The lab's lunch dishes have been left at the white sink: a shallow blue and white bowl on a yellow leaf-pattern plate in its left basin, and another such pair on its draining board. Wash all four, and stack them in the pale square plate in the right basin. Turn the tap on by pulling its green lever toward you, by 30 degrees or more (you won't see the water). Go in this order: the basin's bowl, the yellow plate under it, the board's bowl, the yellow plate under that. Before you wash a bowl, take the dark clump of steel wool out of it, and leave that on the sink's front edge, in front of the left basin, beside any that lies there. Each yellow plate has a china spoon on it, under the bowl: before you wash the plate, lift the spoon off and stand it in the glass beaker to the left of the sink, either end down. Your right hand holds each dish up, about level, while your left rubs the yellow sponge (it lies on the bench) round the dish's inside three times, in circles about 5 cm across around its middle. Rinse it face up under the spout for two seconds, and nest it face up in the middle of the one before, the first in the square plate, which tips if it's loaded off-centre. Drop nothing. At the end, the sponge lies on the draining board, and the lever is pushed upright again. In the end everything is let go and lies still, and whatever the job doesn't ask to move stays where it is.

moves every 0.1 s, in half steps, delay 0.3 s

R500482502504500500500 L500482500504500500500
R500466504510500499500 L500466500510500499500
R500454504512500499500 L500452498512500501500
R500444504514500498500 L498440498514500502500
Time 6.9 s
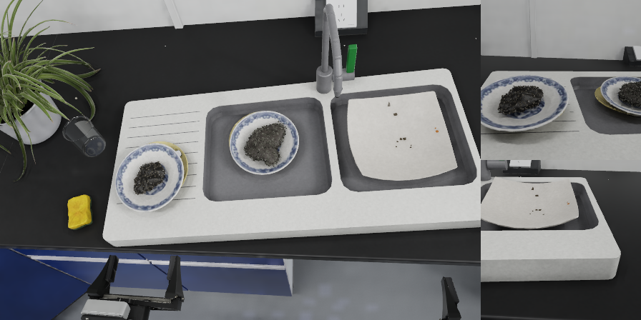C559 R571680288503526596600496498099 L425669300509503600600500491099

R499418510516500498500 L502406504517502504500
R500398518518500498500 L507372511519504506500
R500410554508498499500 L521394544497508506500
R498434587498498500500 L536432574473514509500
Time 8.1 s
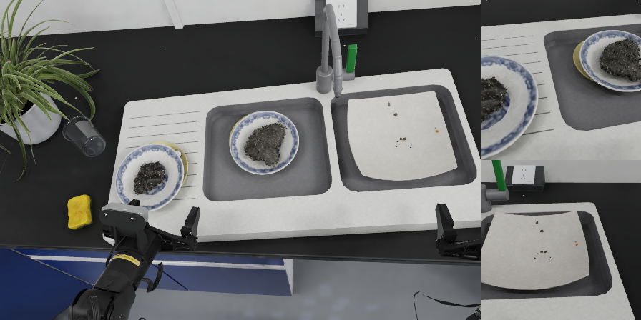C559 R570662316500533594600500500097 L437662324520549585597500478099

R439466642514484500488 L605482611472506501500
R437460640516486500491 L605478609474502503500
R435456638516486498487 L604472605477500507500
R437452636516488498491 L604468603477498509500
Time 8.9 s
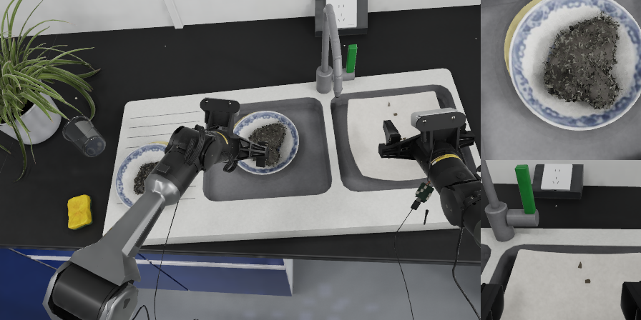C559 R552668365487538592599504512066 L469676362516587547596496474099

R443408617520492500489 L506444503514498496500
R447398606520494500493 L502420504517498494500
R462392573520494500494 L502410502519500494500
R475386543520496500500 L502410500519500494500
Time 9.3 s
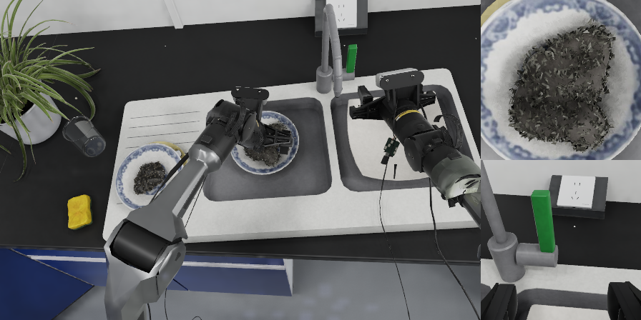C559 R542671390483537591599503517050 L477687370510592537597499475099

R487382513520496500500 L502410500517500494500
R494376497522498502500 L502408500517500494500
R501372488522498502500 L502406500517500494500
R500370486522498502500 L502408500517500494500
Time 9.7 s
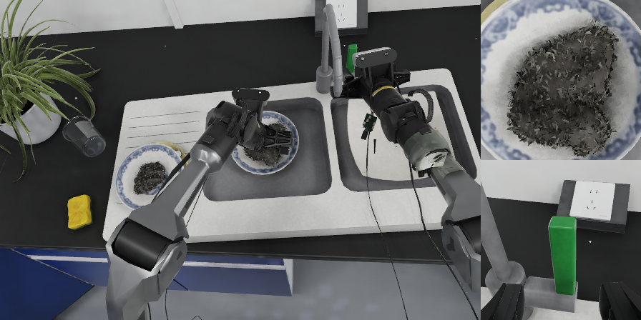C559 R535675404481538591598502520042 L477688370510592538597499476099

R500370486522498502500 L502408500517500494500
R502370486522500502500 L502408500517500494500
R502372484522500502500 L502408500517500494500
R502372484522500502500 L502408500517500494500
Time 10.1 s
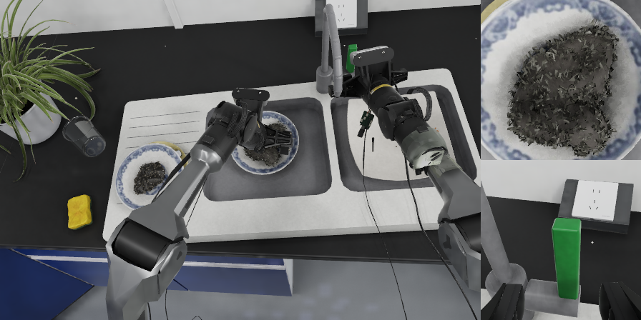C559 R534675405480538590598502520042 L477688370510592538597500476099

R502372484522498502500 L502412498517500494500
R500372484522498502500 L500428498513500494500
R500372484522498502500 L500454498508500497500
R500372484522498502500 L500472498
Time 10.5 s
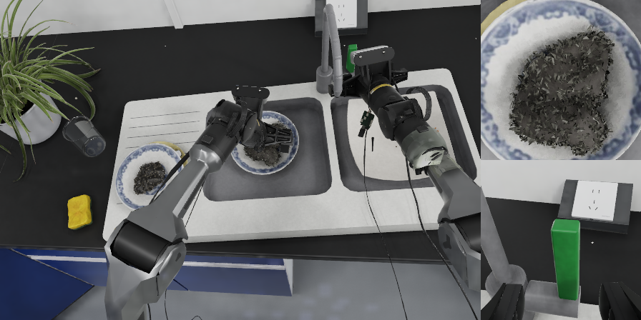C559 R534675405481538590598503520042 L477684370510591540597500476099

R502372484522498502500 L500476498
R502372484522498502500 L500478500
R502374484522500502500 L500480500
R502372486522500502500 L500480500
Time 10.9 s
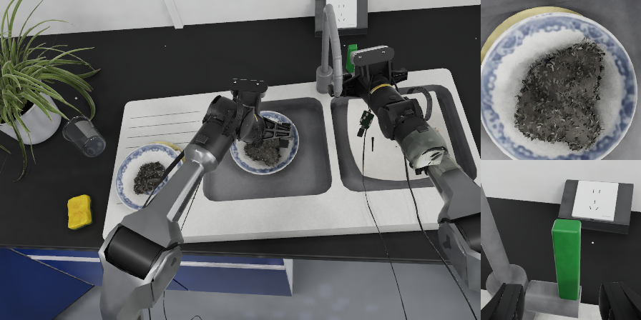C559 R534675405480538590598503520042 L478679370511590543597499476099

R502372486522500502500 L500480500
R502372484522500502500 L500480500
R502372484522498502500 L500480500
R502372484522498502500 L500480500
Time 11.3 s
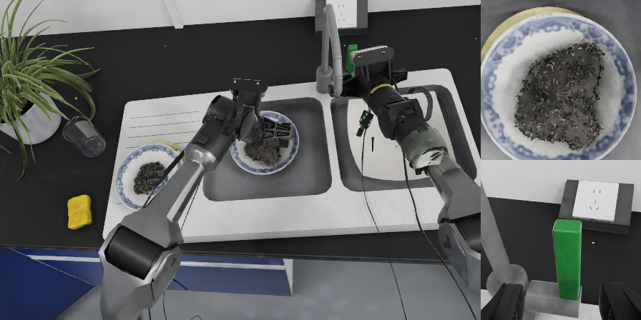C559 R534675405480538590598503520042 L478679370511590543597499476099

R500372484522498500500 L500480500
R500372484522498502500 L500482500
R502372484522498502500 L500484500
R502372484522500502500 L500488500
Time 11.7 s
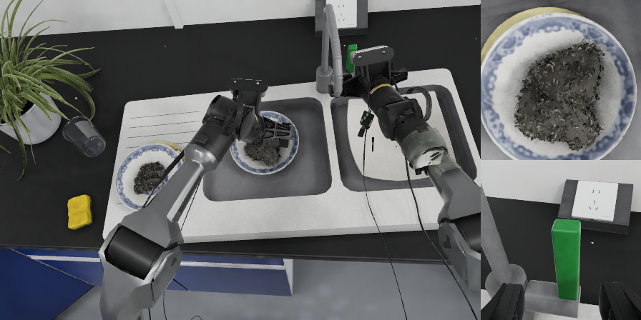C559 R534675405480538590598503520042 L478679370511590543597499476099

R502372484522500502500 L500494500
R502372484522500502500
R502372484522500502500
R502372484522498502500
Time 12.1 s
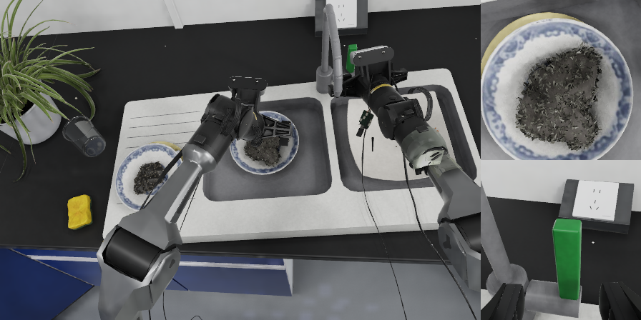C559 R534675405480538590598503520042 L478677370512589544597499476099

R500372484522498502500
R500372484522498502500
R500372484522498502500
R500372484522498502500
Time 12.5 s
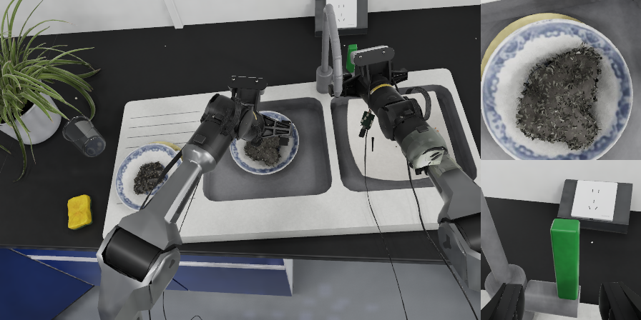C559 R534675405481538590598503520042 L478677370512589544597499476099

R502372484522498502500
R502372484522498502500
R502372486522500502500
R502372484522500502500
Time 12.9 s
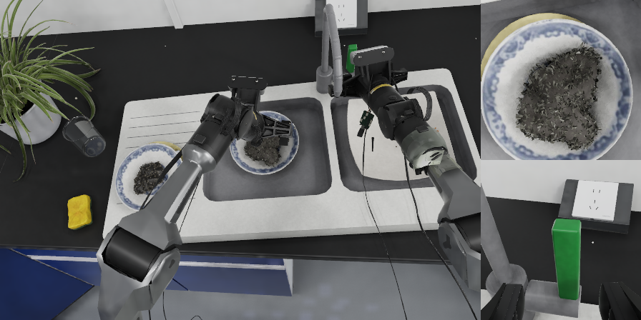C559 R534675405480538590598503520042 L478677370512589544597499476099

R502372484522500502500
R502372484522500502500
R502372484522498502500
R500372484522498502500
